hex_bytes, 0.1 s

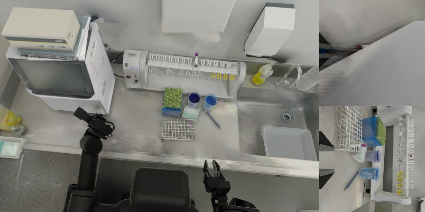R 247 1044 173, -7 27 96, 100 0 7, 29. L -346 1135 428, -42 76 49, 56 -21 80, 9. Camera 1159, 1 91 41, 100 -1 0

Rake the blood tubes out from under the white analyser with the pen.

800800800800800800B7B81C7957EC81680C7E1FFF
